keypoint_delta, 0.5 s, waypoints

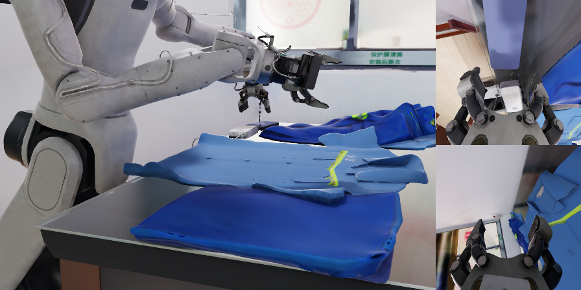R 258 57 1038, 97 24 6, -24 97 1, 97. L 151 206 1816, 14 97 21, 87 -2 -49, 97. Camera 279, 0 18 98, 100 0 0

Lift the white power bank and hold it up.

R500500500501495500499504500 L482502443455505424445501380
